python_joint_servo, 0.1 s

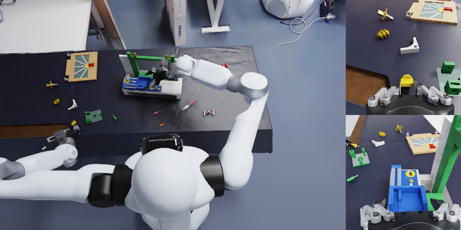R joints 24 62 -76 77 70 -16 -33, 568 101 118, 15 76 -63, 98 -19 1, 89. L joints 81 16 14 -111 -107 -29 -20, 381 541 21, 73 21 -65, 27 -96 0, 25. Camera -28 -21 1167, 34 -2 -94, -9 -100 -1
right.servo_j([0.421, 1.082, -1.326, 1.340, 1.228, -0.271, -0.573])
right.gripper.move(0.089)
left.servo_j([1.410, 0.271, 0.250, -1.944, -1.873, -0.507, -0.353])
left.gripper.move(0.025)

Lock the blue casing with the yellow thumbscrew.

right.gripper.move(0.090)
left.servo_j([1.400, 0.296, 0.262, -1.958, -1.892, -0.512, -0.344])
left.gripper.move(0.000)
